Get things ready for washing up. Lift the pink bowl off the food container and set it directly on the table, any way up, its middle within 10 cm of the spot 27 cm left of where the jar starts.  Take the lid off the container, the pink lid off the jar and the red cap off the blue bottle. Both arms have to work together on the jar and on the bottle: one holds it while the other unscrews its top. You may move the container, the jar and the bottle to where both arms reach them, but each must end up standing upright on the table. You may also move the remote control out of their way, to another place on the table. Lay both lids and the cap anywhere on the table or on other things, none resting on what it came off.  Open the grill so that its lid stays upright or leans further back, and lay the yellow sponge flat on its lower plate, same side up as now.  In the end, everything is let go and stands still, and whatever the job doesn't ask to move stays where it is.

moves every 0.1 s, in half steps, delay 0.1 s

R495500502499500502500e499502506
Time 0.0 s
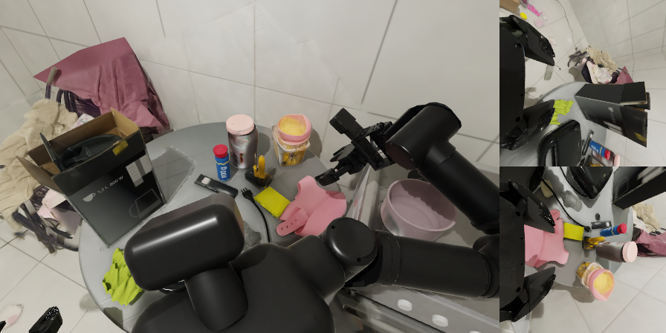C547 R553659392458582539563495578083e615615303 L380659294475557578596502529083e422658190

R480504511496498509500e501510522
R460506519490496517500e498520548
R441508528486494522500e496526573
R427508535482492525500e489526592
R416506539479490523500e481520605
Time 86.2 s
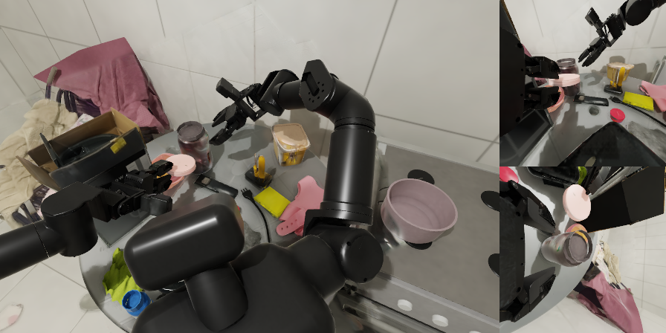C547 R459663440423564502503500600083e548583373 L436659393531550581482587454019e370605272

L474542499492498503490
L476540500492498503490
L477538503492498503490
L477542503492498503490
L477544503492498503490
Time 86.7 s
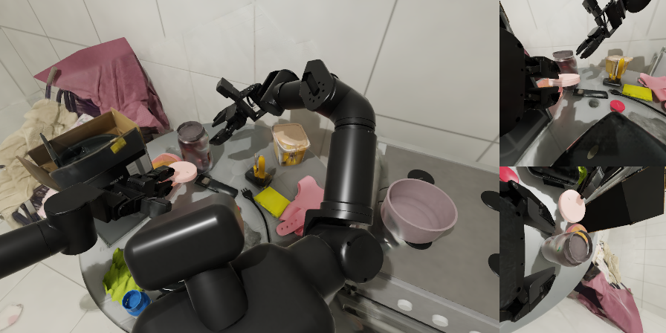C547 R459663440423564502503500600083e548583373 L435666393533554577478584451019e371606274

L478544501492498503490
L478544501492496503490
L477544503492496503490
L477544503492498503490
L477540503492498503490
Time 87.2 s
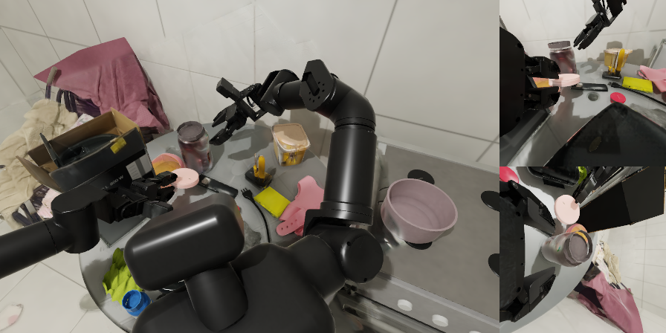C547 R459663440423564502503500600083e548583373 L436674393534558574475581448019e372607276

L478538501492496503490
L478538501493496501490
L478538501495498502490
L475536502495496502490
L478532501495496502490
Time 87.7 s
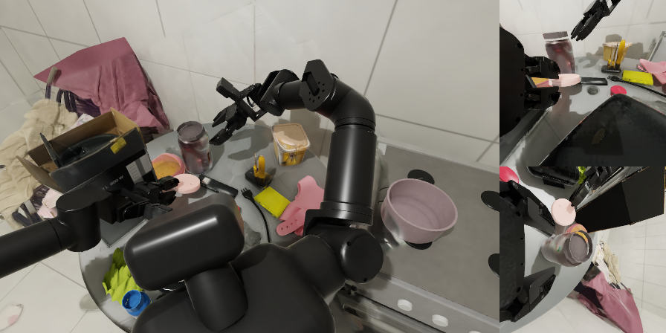C547 R459663440423564502503500600083e548583373 L436680393536561571473579445019e372609279

L478530501495496502490
L478528501495496502490
L478528501497496503490
L478526501497496503490
L478526501495494502490
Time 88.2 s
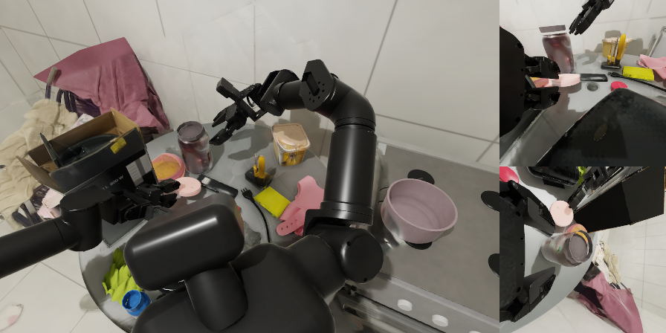C547 R459663440423564502503500600083e548583373 L436684393536563569471578444019e373610280

L477520503497494503490
L476520500497494501490
L475522502497494501490
L475522502497494501490
L478520501497494501490
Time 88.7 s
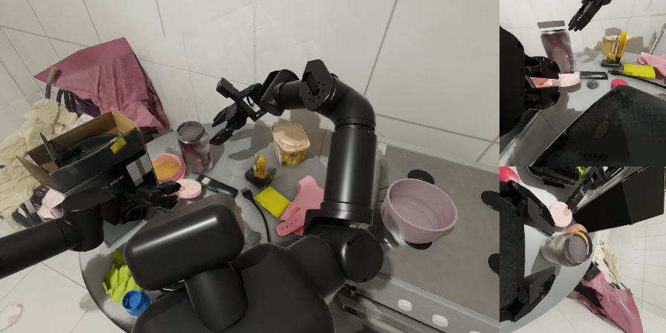C547 R459663440423564502503500600083e548583373 L436686393536563568471577444019e373610281

L478522501497494501490
L478522501497494501490
L476522500498494504490
L476522500499494502490
L478522501
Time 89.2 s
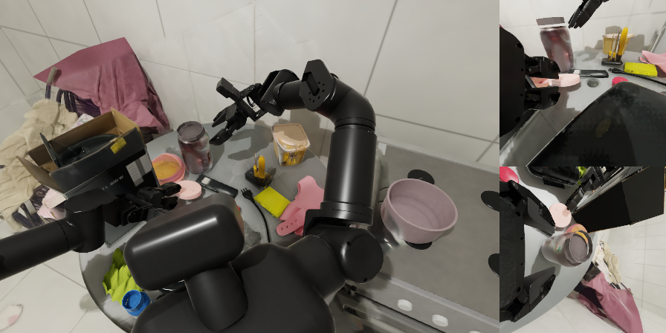C547 R459663440423564502503500600083e548583373 L436688393536563568471577444019e374611282

L478522501497494501490
L478520501497494503490
L478516501497494503490
L476514500497494501490
L475514502
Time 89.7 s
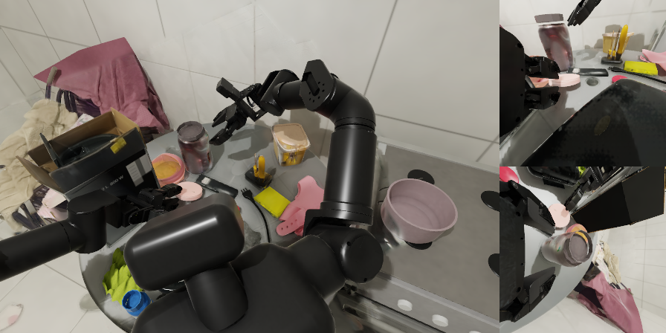C547 R459663440423564502503500600083e548583373 L436690393536564568471577443019e374612282

L475514502
L476512500499494502490
L483510499
L487508499
L489508500
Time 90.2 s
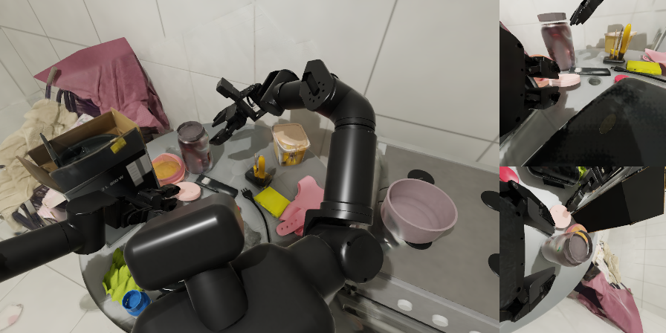C547 R459663440423564502502500600083e548583373 L434690394535564569472577443019e374612282

L490506498
L492506499
L496506498
L498504499
hold
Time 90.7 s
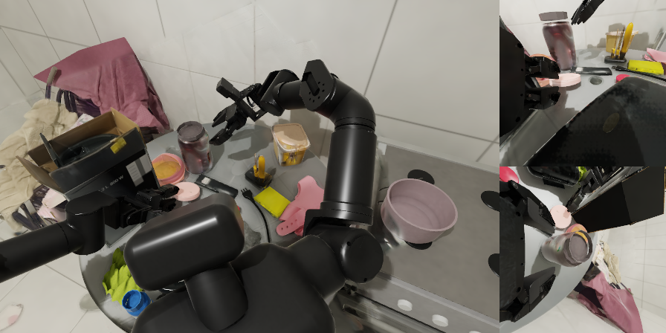C547 R459663440423564502502500600083e548583373 L433691394534564569472577443019e374612281

L501502498497500501514
L501502498498500499514
L502498501500502500511
L508486506503502499505
L506488505
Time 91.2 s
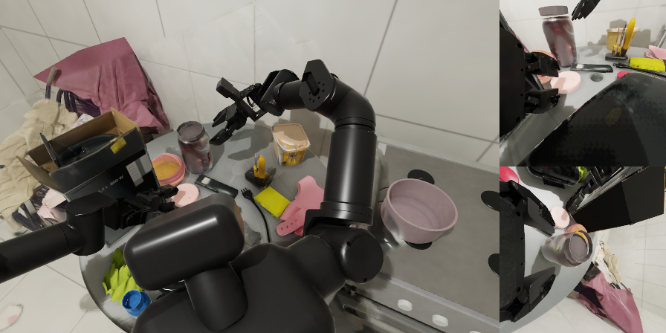C547 R459663440423564502502500600083e548583373 L432693393533565568472576441030e374613281

L507492503
L504496502
L502496501
L500486496
L497476492
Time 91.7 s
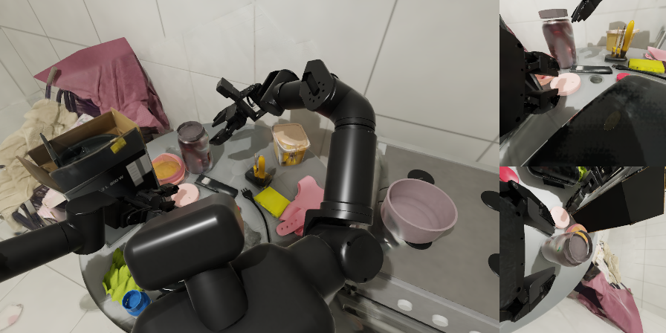C547 R459663440423564502502500600083e548583373 L433691393534565568472576442031e374612281

L493472490
L494478493
L497478497
L499474497
L498468499
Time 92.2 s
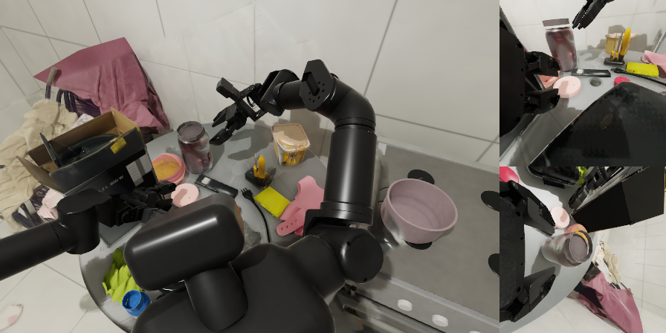C547 R459663440423564502502500600083e548583373 L432686391534565568472576442031e372609278

L498468499
L498468499
L500468500
L500476500
L500476500
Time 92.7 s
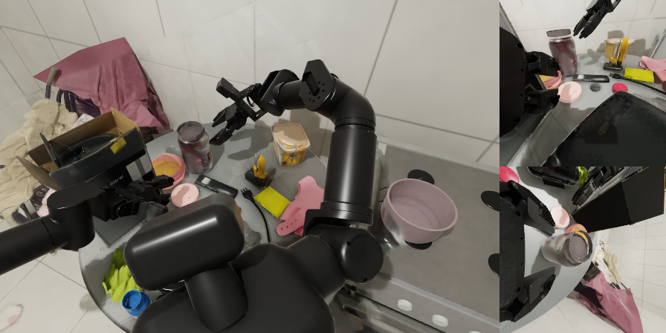C547 R459663440423564502502500600083e548583373 L432678391534565568472576442031e372606276

L498474499
L498468499
L500472500
L500484500
L500494500
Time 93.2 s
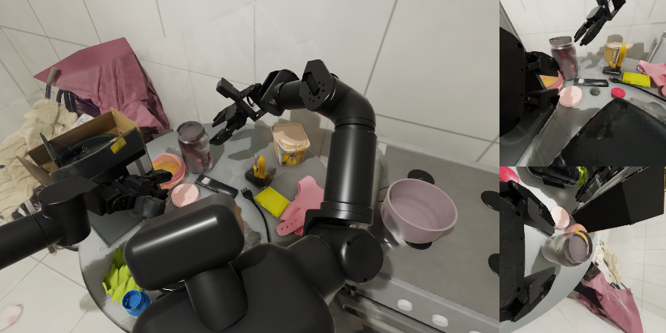C547 R459663440423564502502500600083e548583373 L432672391534565568472576442031e372604275

hold
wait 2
R513502506499504497500e503496497
R555504518500510489500e518484490
R615510532502518481500e538470480
R666512540501526474500e556462468
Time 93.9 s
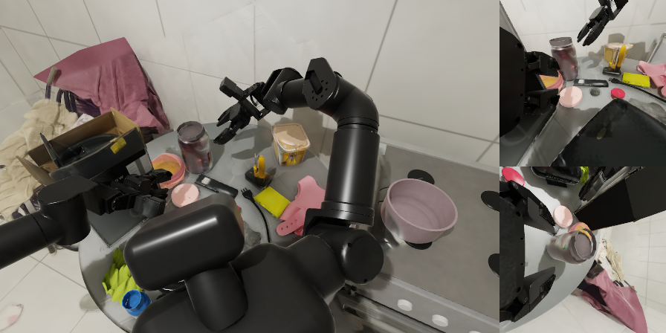C547 R466664442427568506507499600083e551581371 L432671391534565568472576442031e371604275

R706518534498534471500e568460461
R726518519496538470500e577460451
R734526496493540473500e581468447
R721530473488538477500e578476445
R696536455487534481500e571486449
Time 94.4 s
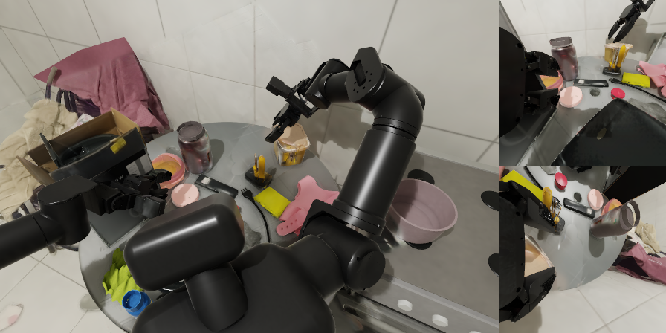C547 R520669447450584522536497593083e568573361 L432671391534565568472576442031e371604275

R657536448487528485500e560494455
R612532452489522491500e546500466
R565520468494514495500e527502479
R524508485496504498500e510500492
R506502496
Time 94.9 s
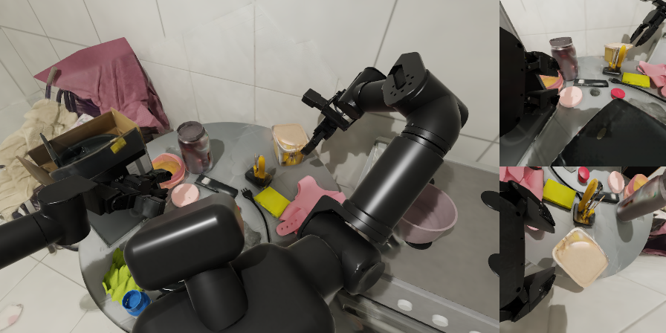C547 R550677437463590523554501584083e580571352 L432671391534565568472576442031e371604275

hold
hold
hold
R504522511503500497500e508516506
R507568529515502491500e530550516
R508596541525504489500e545578518
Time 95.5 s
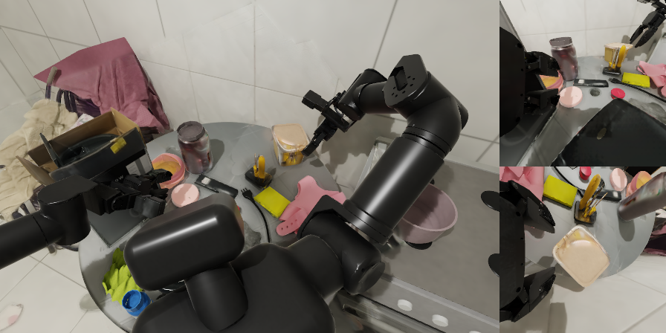C547 R552680439465590526554496584083e582574352 L432671391534565568472576442031e371604275

R498578528520502496500e536568512
R491532509507500499500e515530505
R492504503
R497496503
hold
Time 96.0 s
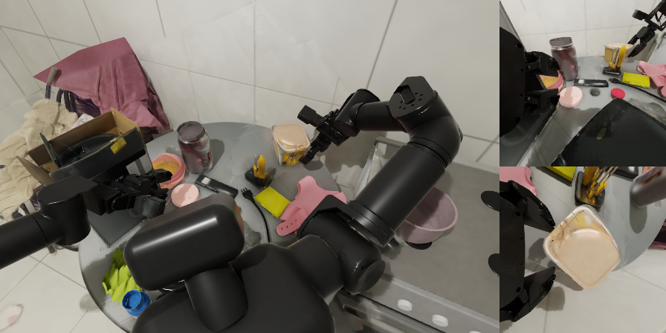C547 R552692444469588536554485583083e588584355 L432671391534565568472576442031e371604275

hold
R491510500500502500483
R483518503500506500483
R477520503499508502485
R480516500499504502492
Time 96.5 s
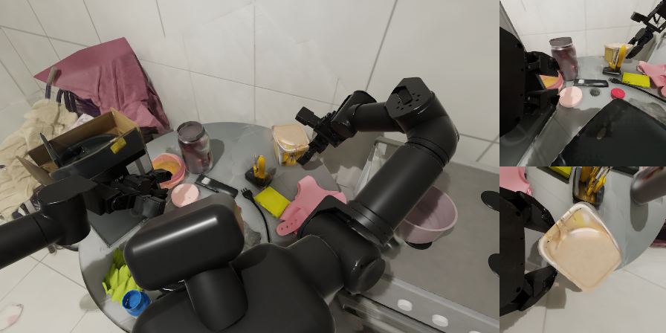C547 R550694445471588537557485581071e587585356 L432671391534565568472576442031e371604275

R482508510500496500500
R483504519500490500500
R486500522500490500500
R487498525500486500500
R483496528502482501500
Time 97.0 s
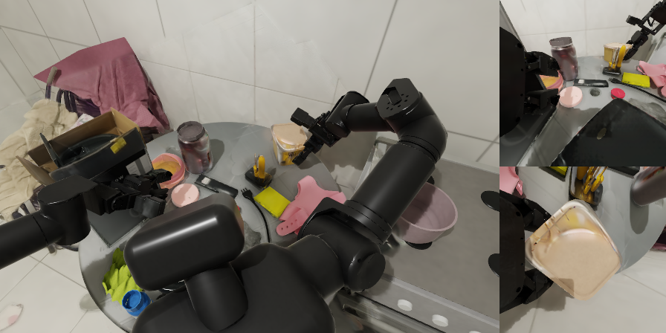C547 R546697447468589534552486584066e584588360 L432671391534565568472576442031e371604275

R487496523502488501500
R489496524502486501500
R485496528503482499500
R487496523503488499500
R486494522502486501500
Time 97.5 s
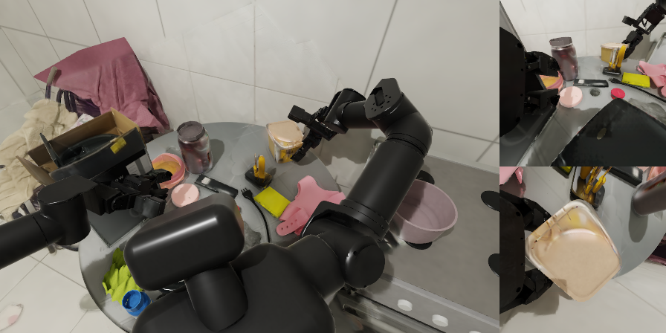C547 R543697452464589529540486591066e580591364 L432671391534565568472576442031e371604275

R482496525502482501500
R483496523502486501500
R482496520502488501500
R478496521502484501500
R477496518502486501500
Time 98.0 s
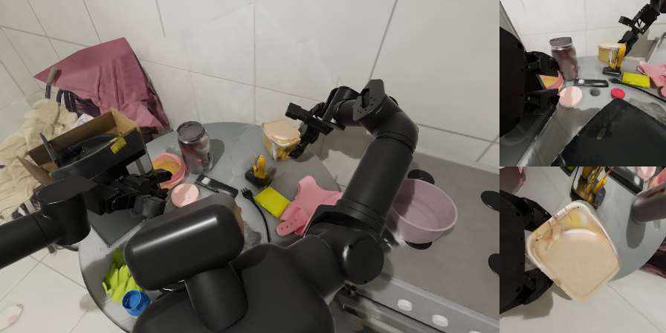C547 R540697457460588525528486595067e575594368 L432671391534565568472576442031e371604275

R476496520502486501500
R474496519500484500500
R477496518502486501500
R473496516502486501500
R472498514502484501500
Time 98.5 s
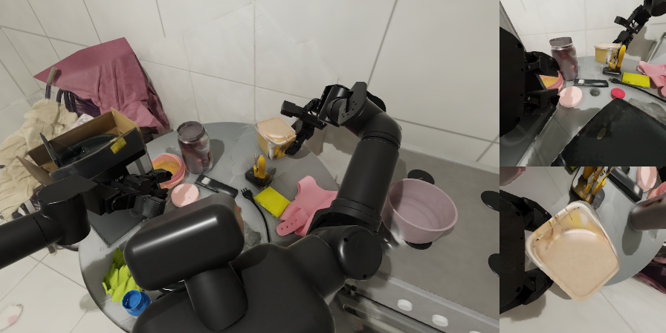C547 R535696460457588519516486598067e569599372 L432671391534565568472576442031e371604275

R467496514502484501500
R469498510502486501500
R465498508502486501500
R463496505500484500500
R474496504500490500500
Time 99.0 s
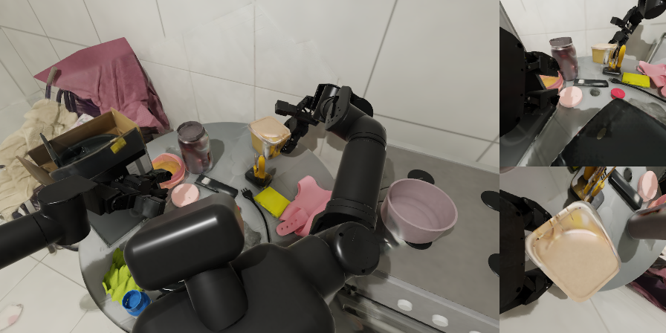C547 R528697462456589514502486599067e563603376 L432671391534565568472576442031e371604275

R474496504502492501500
R470498499501490503500
R461496498501486503500
R466496498499488502500
R469496497500490500500
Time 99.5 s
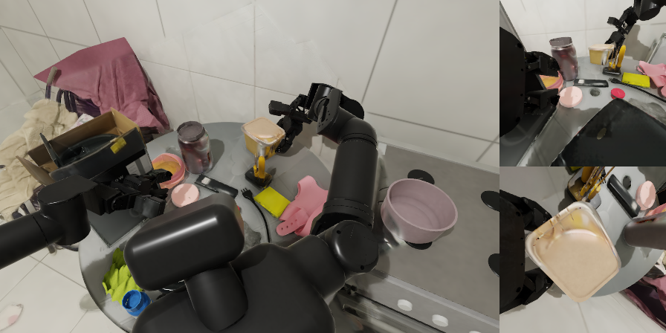C547 R522696462454588510493486599067e559606377 L432671391534565568472576442031e371604275

R465498495502490501500
R462498492502488501500
R463498490501490503500
R471498491499492502500
R470498489500492500500
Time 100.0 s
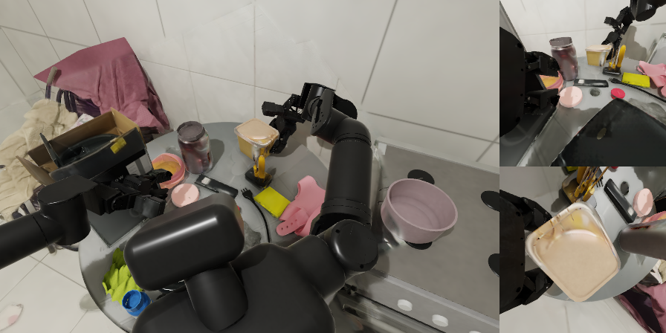C547 R516696461454588507486485598067e556607378 L432671391534565568472576442031e371604275

R466498487500492500500
R465498484499492502500
R467498485499492502500
R471496487502494501500
R471496487
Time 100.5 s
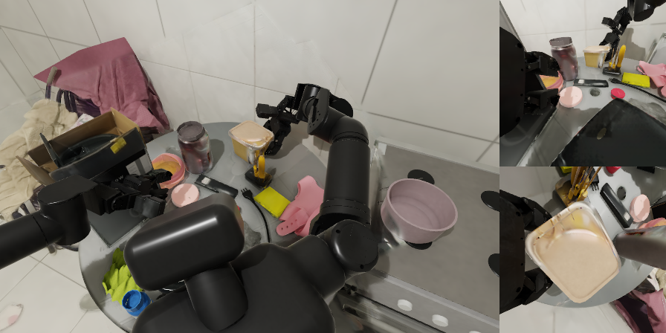C547 R510697458454588504481486597067e554606378 L432671391534565568472576442031e371604275

R473496486499496502500
R476496485
R476496485
R477496487
R481498489500496500500
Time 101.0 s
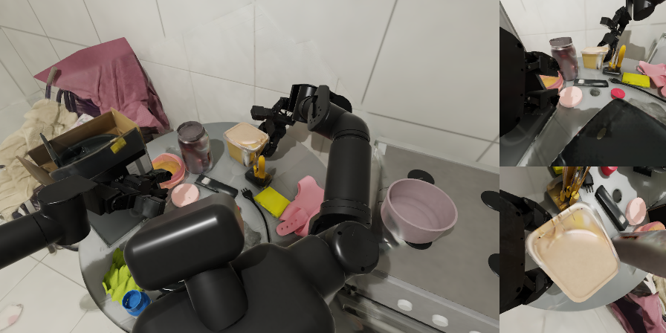C547 R505696455453588503479486597067e554603378 L432671391534565568472576442031e371604275

R483498490
R486498492
R486498492
R488498492
R486498492
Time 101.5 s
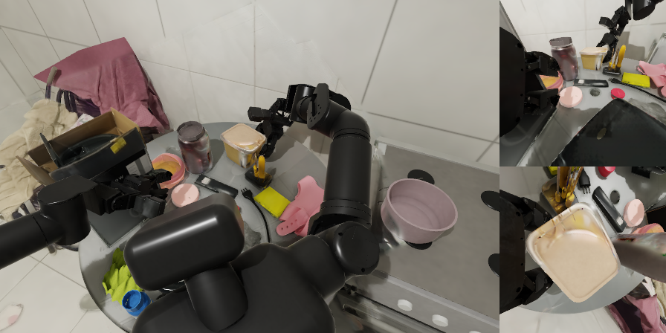C547 R503696453453588503478486597067e553601378 L432671391534565568472576442031e371604275

R486498492
R488498492
R488498492
R488498492
R489498491
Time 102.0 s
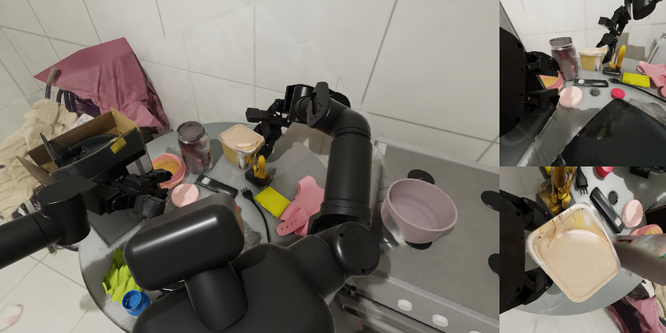C547 R501696452453588503478486597067e553600378 L432671391534565568472576442031e371604275

R489498491
R488498492
R488498492
R488498492
R488498492
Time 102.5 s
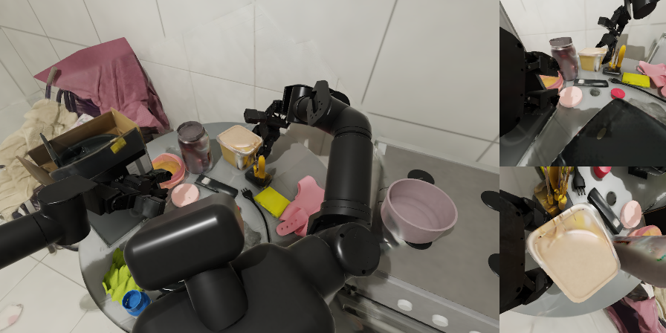C547 R499696450453588503478486597067e553598377 L432671391534565568472576442031e371604275

R491498496
R493498497
R495498498
R495498498
R495498498
R496498498
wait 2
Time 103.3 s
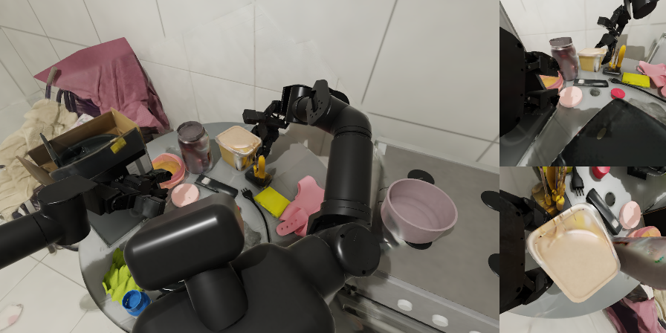C547 R498696449453588502478486596067e553597377 L432671391534565568472576442031e371604275

hold
R506490501
R517482501
R524480504
R529482504
R525480503
R523478504
